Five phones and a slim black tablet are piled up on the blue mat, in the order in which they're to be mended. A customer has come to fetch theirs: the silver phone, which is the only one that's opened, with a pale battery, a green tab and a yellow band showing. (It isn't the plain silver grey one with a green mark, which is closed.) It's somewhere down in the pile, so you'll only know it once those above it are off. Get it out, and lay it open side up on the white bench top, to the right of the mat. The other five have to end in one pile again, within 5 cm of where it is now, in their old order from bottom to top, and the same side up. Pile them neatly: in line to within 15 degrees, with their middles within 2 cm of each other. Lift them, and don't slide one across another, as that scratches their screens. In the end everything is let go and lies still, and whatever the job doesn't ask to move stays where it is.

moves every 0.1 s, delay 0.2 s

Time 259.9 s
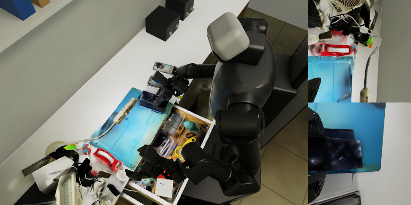C559 R495807438451584522540500592066e602753458 L469759334429559538548502588092e585749314

R501508497e495498515
R501505501
R500503500
hold
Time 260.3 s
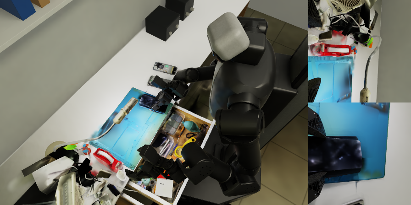C559 R494810435451584522541500591066e600753459 L469759334429559538548502588092e585749314

hold
hold
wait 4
R500500500500500500527
R501500500500500500527
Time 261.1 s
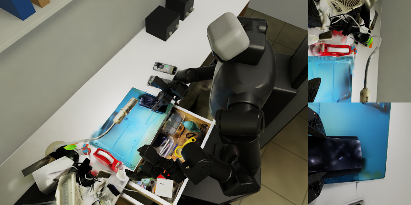C559 R494811435451584522540500592066e600753459 L469759334429559538548502588092e585749314

R501492500500500500523
R502485500500500500511
R511480519e508496520
R521479536500499500500e520491533
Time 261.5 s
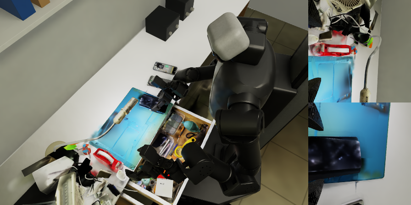C559 R494809435451584522540500592091e601753461 L469759334429559538548502588092e585749314

R530486556502497500500
R535491559501496500500
R537495563501496499500
R537496561501497499500e544468537
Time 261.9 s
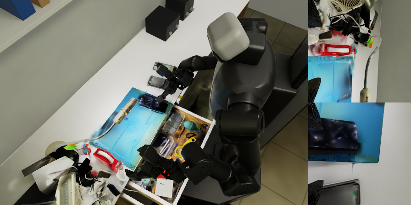C559 R502801449449584519537501593092e609748473 L469759334429559538548502588092e585749314

R529497548e536474523
R523499536501500499500
R512500517
R506501507
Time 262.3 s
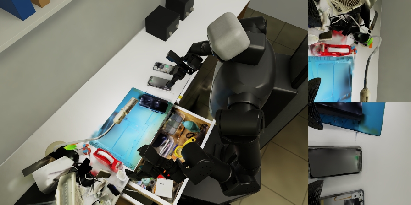C559 R514800469449584518533500594092e623738487 L469759334429559538548502588092e585749314

R502501499
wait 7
R492507503
R483514506
R474525510
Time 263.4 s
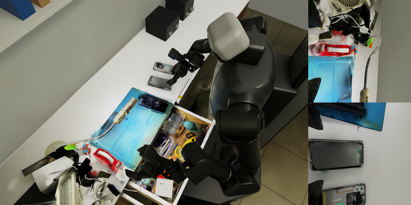C559 R516800472449584518533500594092e625735489 L469759334429559538548502588092e585749314

R470533510
R479529507
R489521503
R495512501
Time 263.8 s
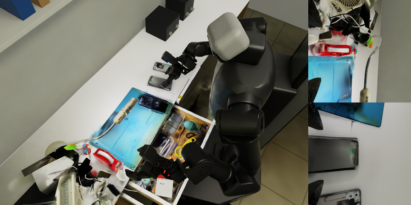C559 R507810476449584518533500594092e618739488 L469759334429559538548502588092e585749314

R497508501
R497503501501500500462
R498501501501500500462
R499500501500500500468
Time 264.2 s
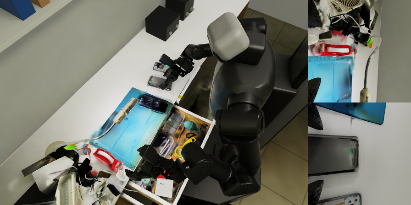C559 R505815476449584518533500594090e616740487 L469759334429559538548502588092e585749314

R499500501500500500484
R499491501500500500485
R499483501500500500485
R497472502501500501485
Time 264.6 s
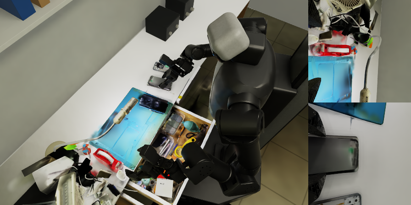C559 R505815476450585518533500594070e615741487 L469759334429559538548502588092e585749314

R497467503e500501498
R496477502e500502497
R496490502
R499498501
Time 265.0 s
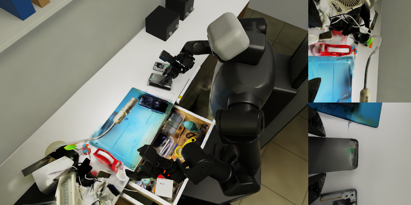C559 R505806476450585518532499595070e615740487 L469759334429559538548502588092e585749314

R499498501
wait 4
R497500490
R494500479
R488499456499502501490
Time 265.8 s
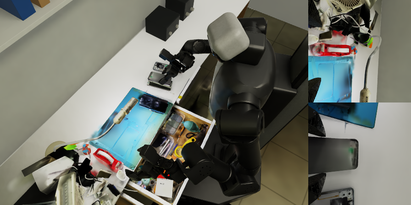C559 R505805476450584519533499594070e614741486 L469759334429559538548502588092e585749314

R485498444499503501490
R482498431498503500490
R482499433499503500490e475521447
R483501437499502501490
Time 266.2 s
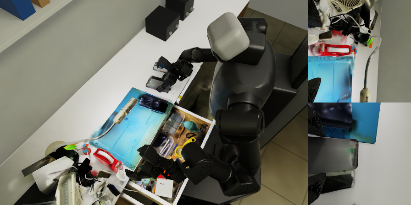C559 R501804460451584521537499593070e609748475 L469759334429559538548502588092e585749314

R486504444
R491508465
R495511481
R498510495e494499507
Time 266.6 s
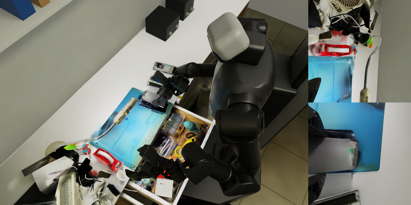C559 R495805438451584522540500592070e602753459 L469759334429559538548502588092e585749314

R499507497e494499511
R499503500
hold
R499500498
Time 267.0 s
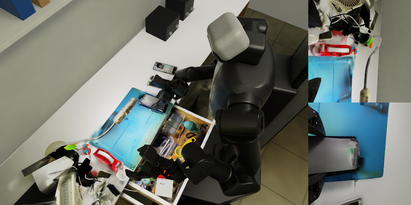C559 R494809435451584522540500592070e600753459 L469759334429559538548502588092e585749314

hold
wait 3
R500500500500501500523
R500500500500501500523
R500493500500500500520
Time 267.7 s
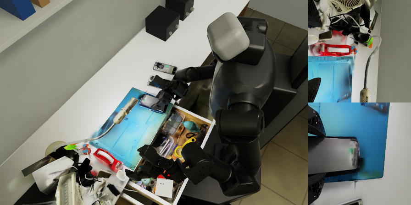C559 R494809435451584522540499592071e600753460 L469759334429559538548502588092e585749314

R501486501500500500509e496499506
R510481520e508496520
R520481538500499500500
R531490556501498499500
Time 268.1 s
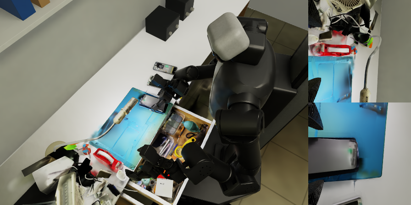C559 R495805435451584521540500592092e601752462 L469759334429559538548502588092e585749314

R534496560501496500500
R537502563502496500500e547473541
R537503560501497499500e546468535
R530504548
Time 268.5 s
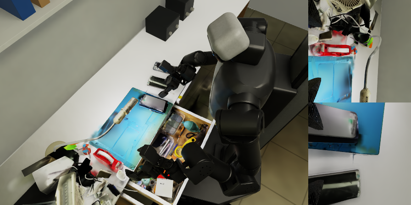C559 R506801455449584518535501594092e612746478 L469759334429559538548502588092e585749314

R522503536501500499500
R512502516
R506501507
hold
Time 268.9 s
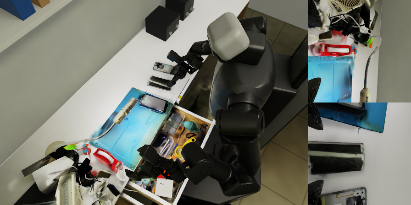C559 R515802472449584517533500595092e625736488 L469759334429559538548502588092e585749314

hold
R492508503
R483516506
R473528510501499500500
R468536511
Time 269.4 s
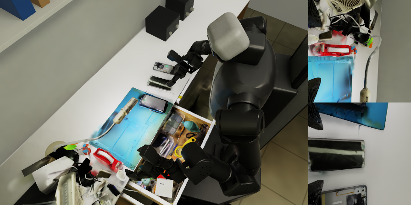C559 R514804473450585518533500595092e624736488 L469759334429559538548502588092e585749314

R478531507
R489523503
R496514500
R498509500
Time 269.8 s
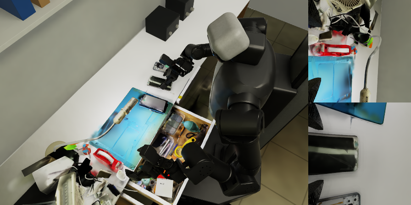C559 R505816477449584518532499595092e615740487 L469759334429559538548502588092e585749314

R498504500500500500477
R500502500500500500477
R500500500500500500481e502502495
R500501500500500500486e502502495
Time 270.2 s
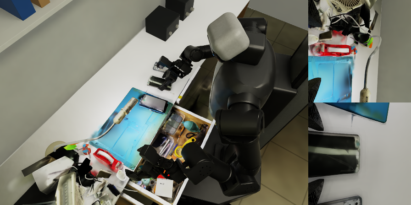C559 R504819477449584518532499595087e614741486 L469759334429559538548502588092e585749314

R500494500499501500485
R501488500500501500485
R500473501
R500463501
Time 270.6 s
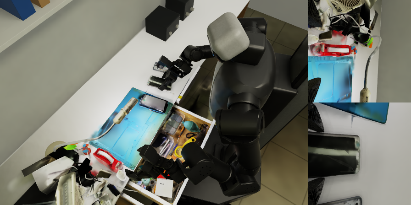C559 R504818476450585517532500595085e614742486 L469759334429559538548502588092e585749314

R497464502
R497471503
R498484502
R497493503
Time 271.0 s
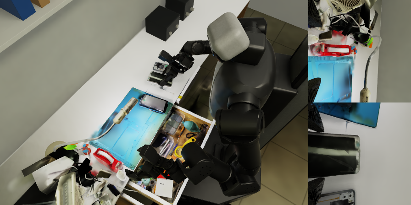C559 R504806476450585518532499595085e614741487 L469759334429559538548502588092e585749314

R499499501
R499499501
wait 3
R497499490
R495499479
R490499457499501501490
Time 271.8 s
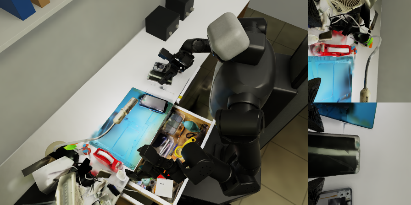C559 R504803476450584518532499595085e613741486 L469759334429559538548502588092e585749314

R486499444499503501490
R483498432498504500490
R483499431499504500490e475521445
R484501437e479515452
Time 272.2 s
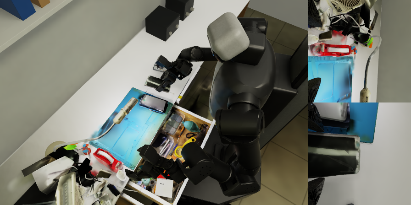C559 R500803461450584521536498593085e608747476 L469759334429559538548502588092e585749314

R487504443498501500490
R492509466
R496512480
R500511495e496499508
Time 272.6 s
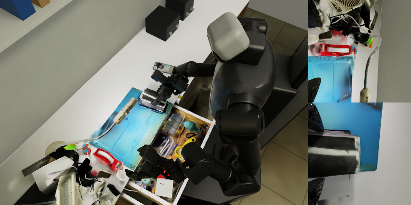C559 R494804438451584522540499592085e601753459 L469759334429559538548502588092e585749314

R500507496e496498512
R500504500
R501502499
hold
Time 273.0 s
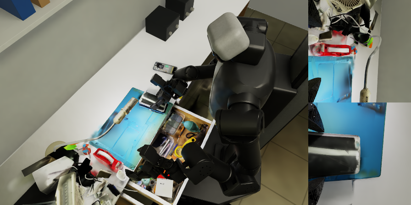C559 R493807436451584522540500592085e599753460 L469759334429559538548502588092e585749314

hold
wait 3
R500501499500500500514
R500501499500500500508
R504493498500500500507
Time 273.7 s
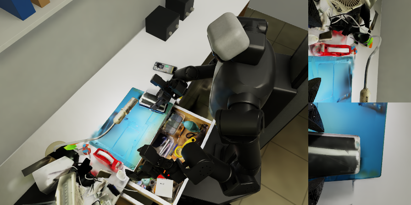C559 R493808436451584522540500592085e599753460 L469759334429559538548502588092e585749314

R509486496
R519468491e509500500
R528455487e513500496
R525458487
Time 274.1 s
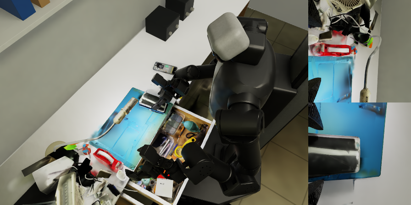C559 R496803434451584522540499592092e600753459 L469759334429559538548502588092e585749314

R520469489
R510484495
R505496499
R501501503
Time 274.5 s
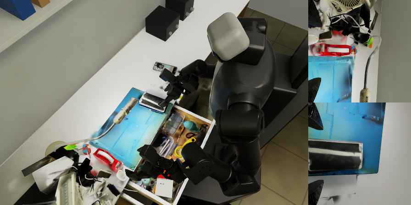C559 R505789430450584521539499592092e605753453 L469759334429559538548502588092e585749314

hold
hold
hold
hold
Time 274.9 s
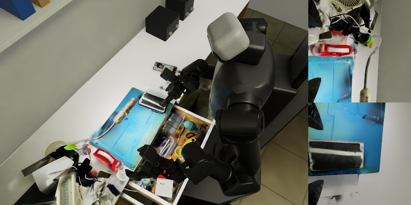C559 R505788430451584522540500592092e607753450 L469759334429559538548502588092e585749314

hold
hold
hold
hold
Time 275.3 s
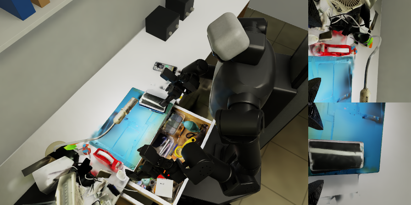C559 R505788430451584522540500592092e607753450 L469759334429559538548502588092e585749314

hold
hold
hold
hold
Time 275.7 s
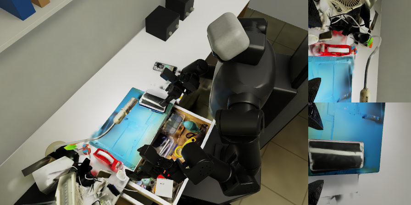C559 R505788430451584522540500592092e607753450 L469759334429559538548502588092e585749314

hold
hold
hold
hold
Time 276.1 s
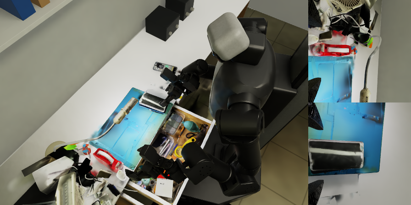C559 R505788430451584522540500592092e607753450 L469759334429559538548502588092e585749314

done
